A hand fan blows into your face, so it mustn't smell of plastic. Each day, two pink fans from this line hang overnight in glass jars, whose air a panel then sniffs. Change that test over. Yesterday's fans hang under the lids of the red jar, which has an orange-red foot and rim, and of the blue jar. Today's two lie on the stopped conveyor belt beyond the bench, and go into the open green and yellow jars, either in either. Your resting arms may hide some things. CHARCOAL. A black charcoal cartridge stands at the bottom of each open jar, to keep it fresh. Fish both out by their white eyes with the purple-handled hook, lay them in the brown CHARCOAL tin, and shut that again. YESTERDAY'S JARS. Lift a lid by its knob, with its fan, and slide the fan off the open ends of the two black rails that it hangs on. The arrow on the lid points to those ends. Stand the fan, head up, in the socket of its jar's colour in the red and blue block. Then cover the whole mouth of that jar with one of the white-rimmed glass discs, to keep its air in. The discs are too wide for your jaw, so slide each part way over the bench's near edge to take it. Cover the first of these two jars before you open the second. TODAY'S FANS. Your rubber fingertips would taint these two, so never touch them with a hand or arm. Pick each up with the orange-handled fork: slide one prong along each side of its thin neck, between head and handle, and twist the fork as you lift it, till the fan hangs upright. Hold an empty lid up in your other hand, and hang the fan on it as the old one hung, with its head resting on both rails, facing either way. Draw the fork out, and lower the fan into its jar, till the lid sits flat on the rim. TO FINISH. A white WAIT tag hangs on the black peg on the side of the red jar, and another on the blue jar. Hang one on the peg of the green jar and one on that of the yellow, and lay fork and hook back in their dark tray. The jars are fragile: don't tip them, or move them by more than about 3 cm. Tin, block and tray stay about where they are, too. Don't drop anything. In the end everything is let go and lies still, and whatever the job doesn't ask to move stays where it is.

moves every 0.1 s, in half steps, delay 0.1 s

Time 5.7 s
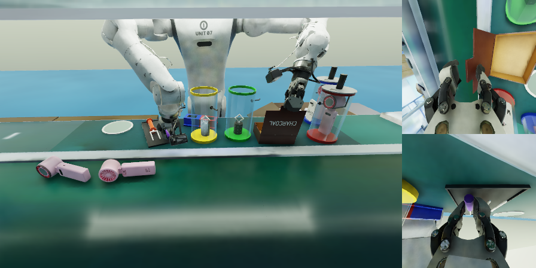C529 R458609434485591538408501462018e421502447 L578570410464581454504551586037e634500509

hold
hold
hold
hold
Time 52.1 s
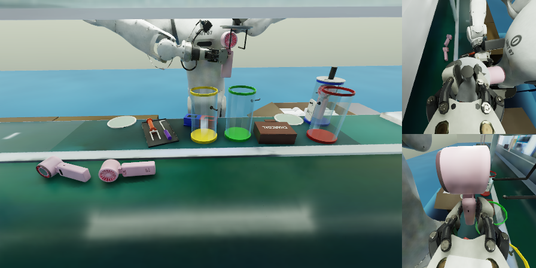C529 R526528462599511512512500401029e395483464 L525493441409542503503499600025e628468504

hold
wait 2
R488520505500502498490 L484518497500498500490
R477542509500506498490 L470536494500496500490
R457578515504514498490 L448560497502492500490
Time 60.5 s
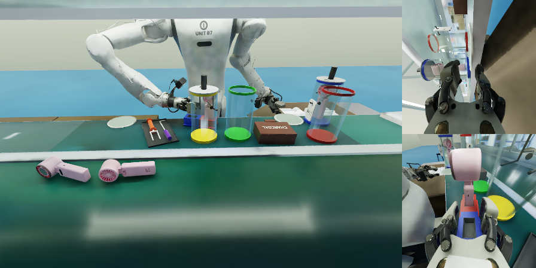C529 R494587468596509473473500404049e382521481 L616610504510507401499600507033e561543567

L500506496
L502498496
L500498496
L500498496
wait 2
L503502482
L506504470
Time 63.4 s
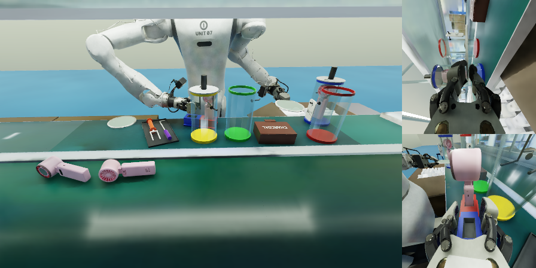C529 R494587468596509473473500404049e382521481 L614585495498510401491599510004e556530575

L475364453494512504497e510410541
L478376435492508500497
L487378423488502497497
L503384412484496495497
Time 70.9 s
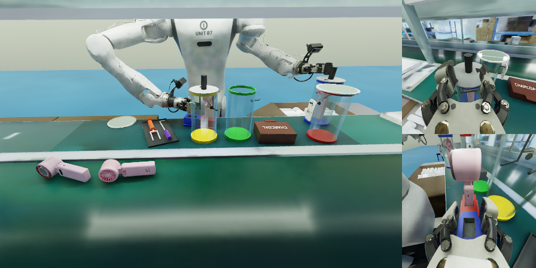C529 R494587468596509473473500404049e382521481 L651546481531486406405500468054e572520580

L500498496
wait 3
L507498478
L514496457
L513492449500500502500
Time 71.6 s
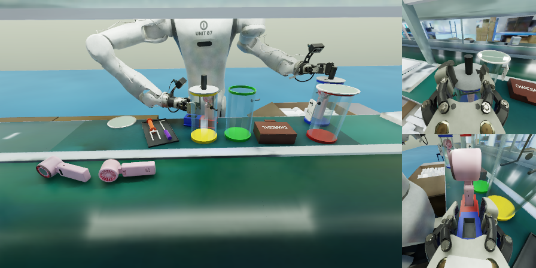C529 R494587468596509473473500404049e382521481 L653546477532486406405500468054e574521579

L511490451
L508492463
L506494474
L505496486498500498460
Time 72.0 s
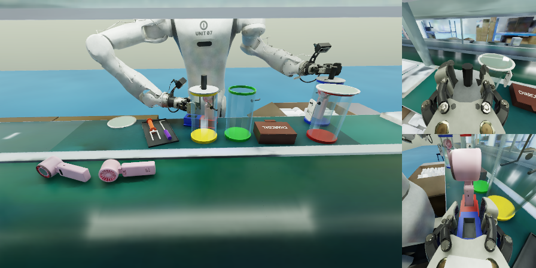C529 R494587468596509473473500404049e382521481 L655545469532486406405499468054e578524577

L502498494500500498460
L500500500500500500460
L500500500500500500476
L500502500500500500477
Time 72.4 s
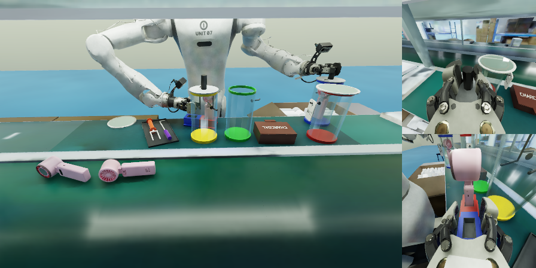C529 R494587468596509473473500404049e381520482 L655544469532485406405499468024e579524577

L500502500502500500477
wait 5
R496474500500496500500 L500478500
R494448500500492498500 L500454500
R490408493496486498500 L500414502
R487382489494480498500 L500388502
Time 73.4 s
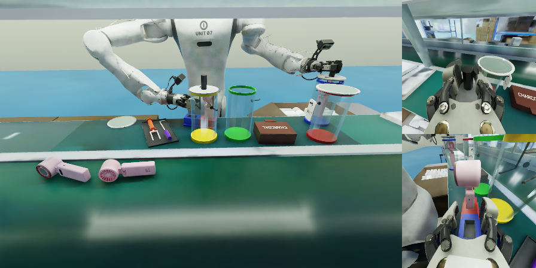C529 R493578469598509480480501402049e378514487 L655537469532488406405498468024e579520579

R492358472492480498500e453438595 L498374502
R498354464492480500500e465458594 L498372500e487466513
R511352447490480499506 L498372500e487474511
R522358439490480501506 L498368502496500496490
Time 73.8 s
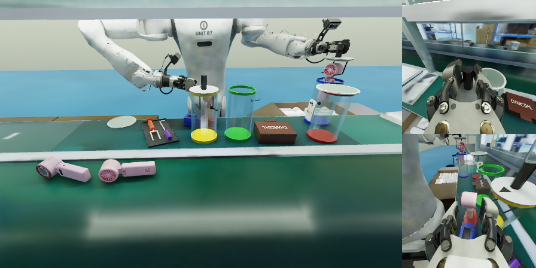C529 R493551464600508495495500400051e372503496 L655514469532488406405498468024e578511582

R542376429492482502506 L496376502
R559390420494482502500e535462406 L496386500
R573430420496482504500e555468383 L482416493500506496490e500472504
R584456421498486502500 L465444490500510496490e498442504
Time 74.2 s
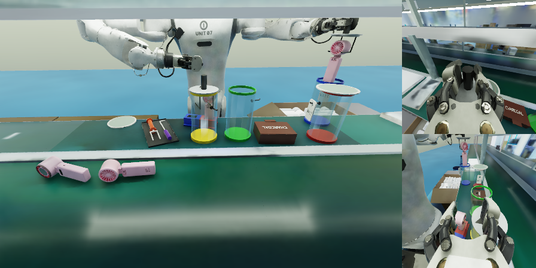C529 R506529447599510508509498400057e379496482 L653492468530486406405498470024e577501583

R573488444502488502500 L435472478498522498490
R556502461502490500500 L410492467500532498490
R537508476502494500500 L395498458498536498490e506538498
R525506483 L393498452496538500490e516558493
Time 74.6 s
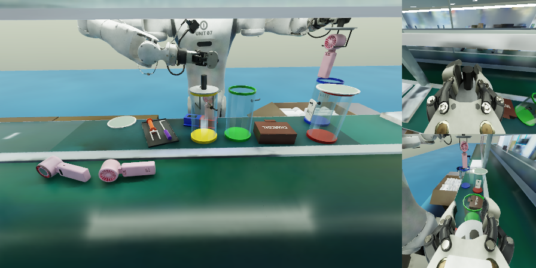C529 R516528440598511514514499401057e388493469 L638492462512488401401499488024e579498583

R514502491 L391490444494540500490
R506500496 L392492442494542500490
L392496440496542500490e560550472
L394496438496542500490e568560462
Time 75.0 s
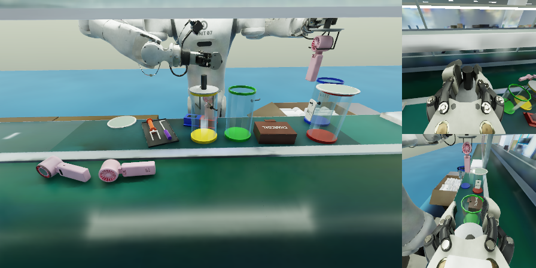C529 R517529439598511515515499401057e390493466 L617493451484488402401499517024e587505580

L392486440494544502490
L390488442496546502490
L389490444496548500490e592528432
L391488448496548500490e591534418
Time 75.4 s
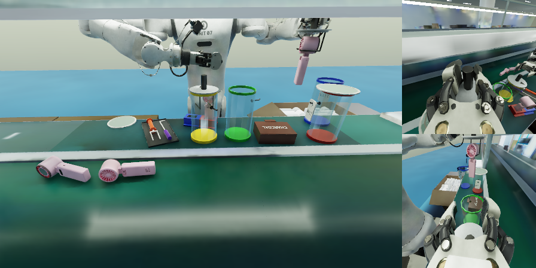C529 R517529439598511515515499401057e390493466 L595492439454487412412499547024e603511569

L393482456494546502490
L394482462496548502490
L392482474498548502490
L395482480498546502490e564496398
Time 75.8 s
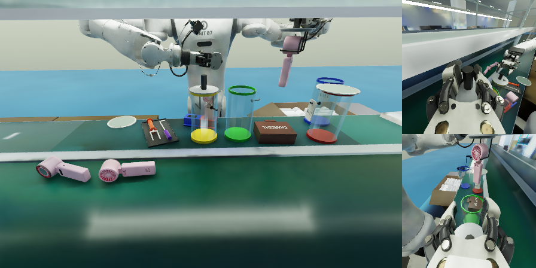C529 R517529439598510515515499401057e390493466 L573490431428486432432499573024e620512552

L395482492498546502490e554496399
L396480500498548502490
L403482512498544500490
L411488515498540500490
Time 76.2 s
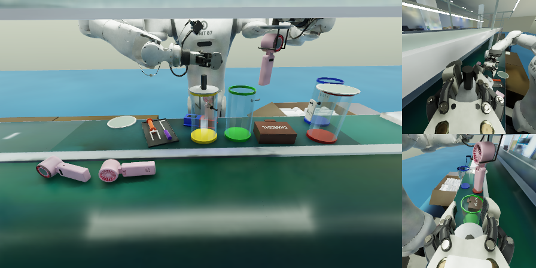C529 R517529439598510515515499401057e390493466 L550488431408486462462500592024e631506531

L423490521498534502490
L433494520500530500490
L443496521500526500490
L449496519498524502490
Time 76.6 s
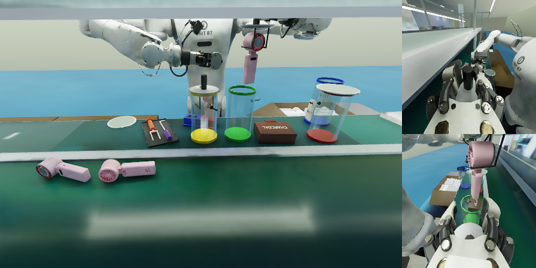C529 R517529439598510515515499401057e390493466 L537488435403486482482500598024e634499518

L459498518500520502490
L465498516500516502490
L471496514500514502490
L473498514500512502490
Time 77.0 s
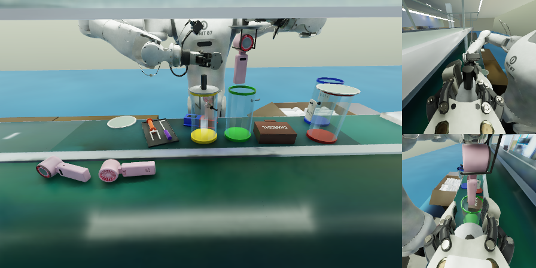C529 R517529439598510514515499401057e390493466 L529489439401486493493500600024e634494510

L477498511500510502490
L481500511500510502490
L483498509500508502490
L486498507500506502490
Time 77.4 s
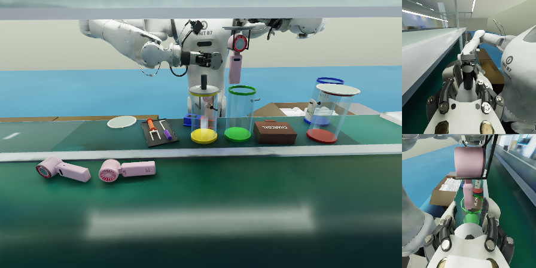C529 R517529439598510514515499401057e390493466 L526489441401486499499499600024e634492506

L492496504
L498494500
L500494500
L502494500
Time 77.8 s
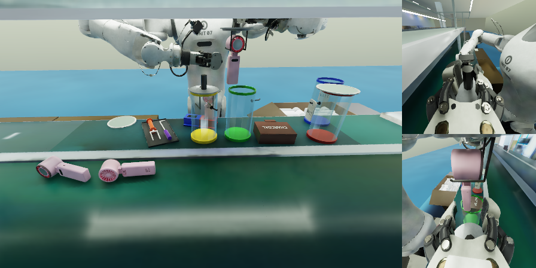C529 R517529439598510514515499401057e390493466 L525490441401486500500499600024e634491505

L502494500
L502492500
L500494500
L500496500
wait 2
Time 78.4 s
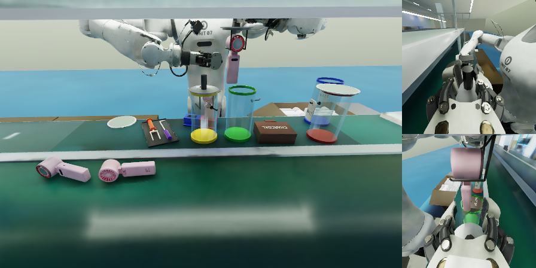C529 R517529439598510514515499401057e391493465 L525489441401486500500499600024e634491505

hold
R521502513502498502500
R541506524504498502500
R552508527
R549508521
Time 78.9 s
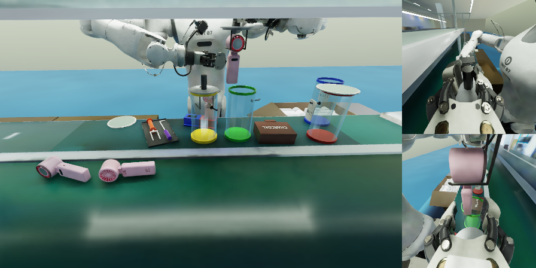C529 R524529441598511515515500401057e394493463 L525489441401485500500499600024e634491505

R537504514
R527504508e515514487
R512504503500500502460e506514496
R504502502502500500460
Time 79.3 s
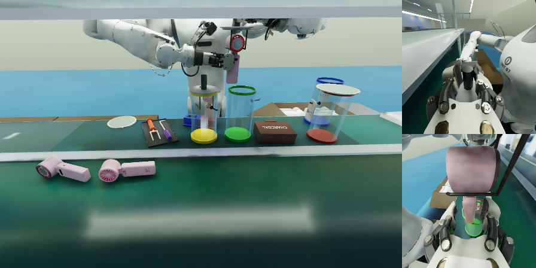C529 R529530443598511515515501401046e397495460 L525489441401485500500499600024e634491505

R500500500500500500460
R500500500500500500471
R500500500500500500471
R498500500500500500471
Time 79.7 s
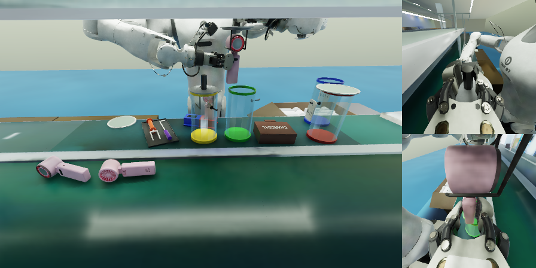C529 R529530443598511515515501401029e397495460 L525489441401485500500499600024e634491505

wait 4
R498492506
R499484510
R496486530
R495490550
R492496565
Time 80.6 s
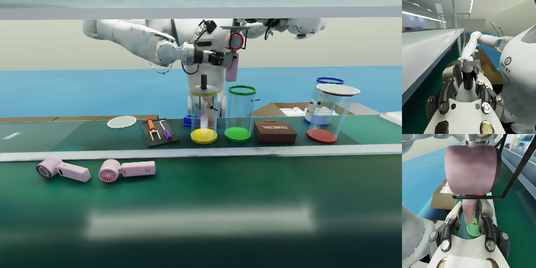C529 R528529448598511515515501401029e395495461 L525489441401485500500500600024e634491505

R492496561
R494496542e483514515
R496498534e485516513
R498496530
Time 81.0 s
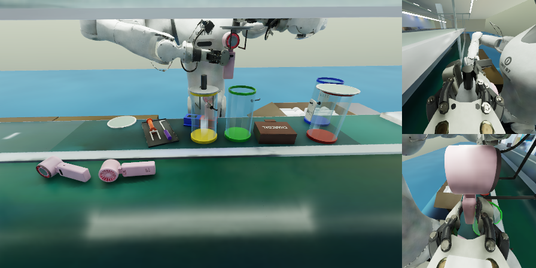C529 R527528457598511515515501401029e391496464 L525489441401485500500500600024e634491505

R498496530
R499498518
R499500516
R497500516
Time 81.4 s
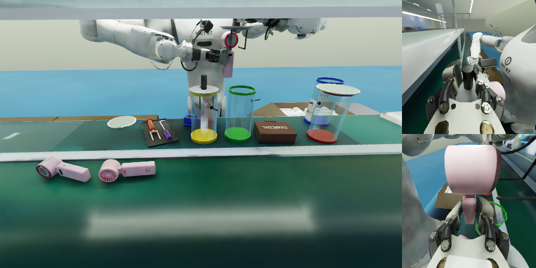C529 R527528461598511515515501401029e390497466 L525489441401485500500500600024e634491505

R497498516
R499498514
R500498508
R501500510
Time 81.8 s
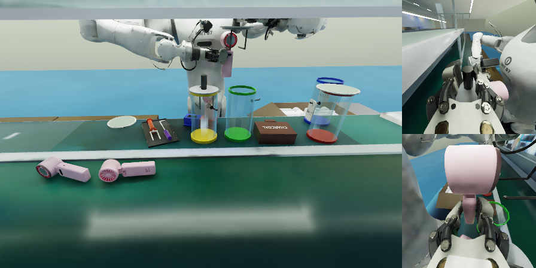C529 R526528463598511515515501401029e389497467 L525489441401485500500500600024e634491505

R499500510
R499498514
R501498510
R500500506
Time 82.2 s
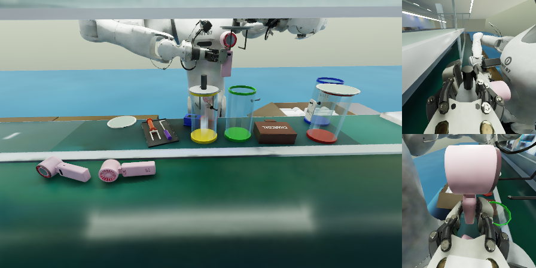C529 R526528465598511515515501401029e388497467 L525489441401485500500500600024e634491505

hold
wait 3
R476500501500498500490
R452500503500496500490
R416506499500496500490 L508524498500490500490
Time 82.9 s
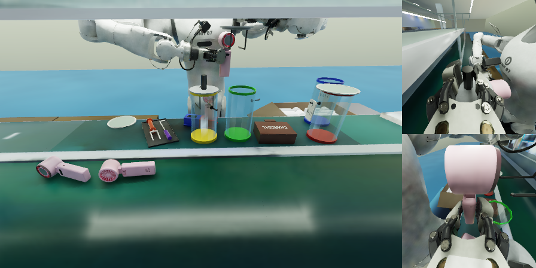C529 R521529466598511517517501401029e384498473 L525489441401485500500500600024e634492507

R392512500498496500490 L514548493500480498490
R380530495500504500490e430534632 L521584491500468500490
R376542495500508500490e444540642 L527606486500460502490
R390568500500518500490 L531612486504458502490
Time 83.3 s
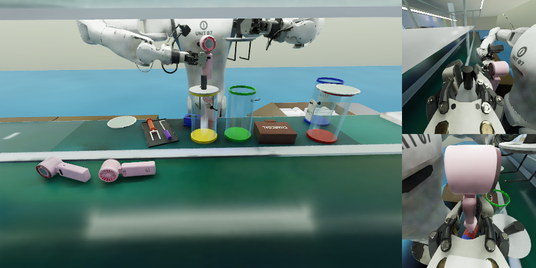C529 R498534467597512519519500402029e373501494 L529504438403486479478502598024e634497515

R404590500500526500490 L531606486504458502490
R437614512504534498490 L524578493502466502490
R461628514504540498490 L514554501504476502490
R485624525506536498490 L506530504502484502490
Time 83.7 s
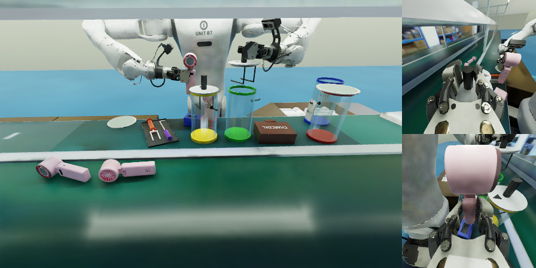C529 R484555467599511496496496400029e369506511 L535521435412486455455501589024e633501524

R497614524508532500490 L504520504500488502490
R507586524508522500490 L502508502
R509566521506514500490 L498502502
R509542514504510500490
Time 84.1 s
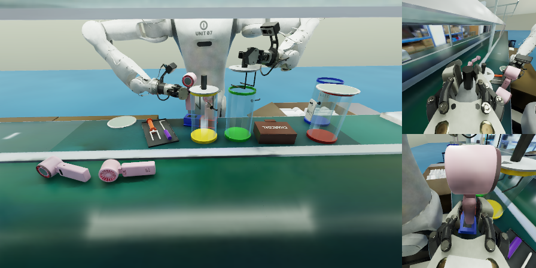C529 R484572470597510477477499403029e370510508 L536524435414486450450501586024e633502526

R505530510504506500490e506522492
R502514504e502514502 L498498502
R500506502 L498498502
hold
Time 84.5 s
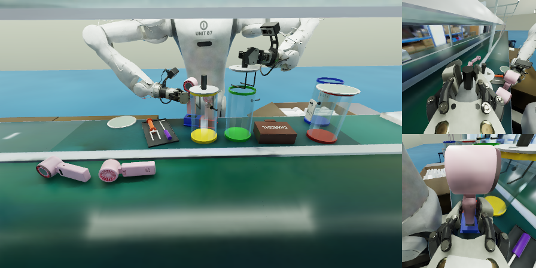C529 R485576471596511474474501403029e371513505 L536524435414486450450501586024e633502526

hold
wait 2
R504510498 L500518502502502500490
R508520498498502500490 L502534504502504500490
R506522498 L504556500
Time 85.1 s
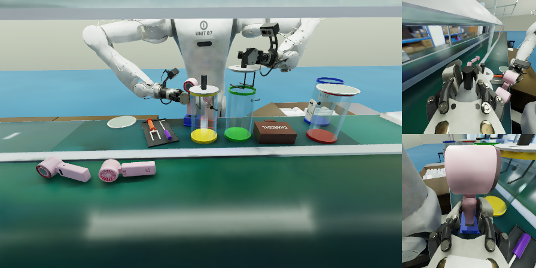C529 R486578471596510474473499404029e372513504 L535526436413485452451500587024e633500523

R502518502 L504564498
R500510502 L502544500
R500510502 L500540500
R500510500 L502538500
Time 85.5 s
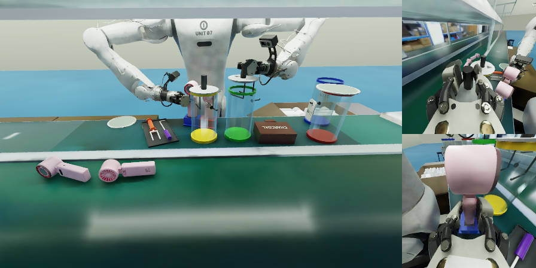C529 R486580471596510474473499404029e373516501 L535535436414485452451501587024e634497512

R500510500 L502538500
R500516502 L502530500
R500524502 L502528500
R498524502 L502524500
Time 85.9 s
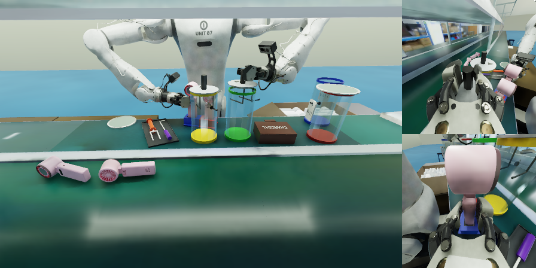C529 R487581471596507474474499404030e373517499 L535541436413486452452500588024e634494504

R496532502 L502518500
R494536502502500506490 L502512498
R492540502504500508490 L502512498
R500500500500500500490 L500500500
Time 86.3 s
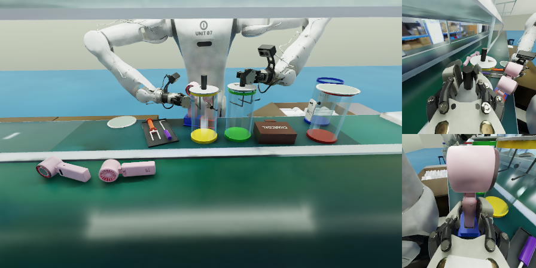C529 R487582471596507474474499403030e374518498 L535543436413486452452500588024e633493500

R500500500500500500490 L500500500
R502492500
hold
hold
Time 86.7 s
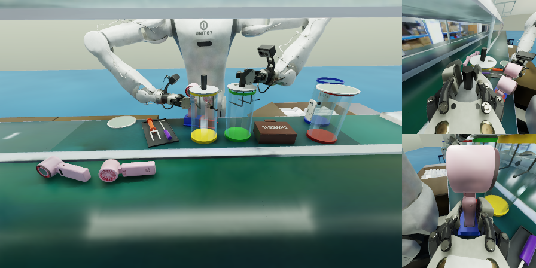C529 R487582471596507474474499404030e374518498 L535543437413486452452500588024e633493499

hold
R498502500500500496490 L504506496
R494502502500500492490 L506508494498498502490
R494502502500500494490 L504508494
R498506500 L502506498500500500527
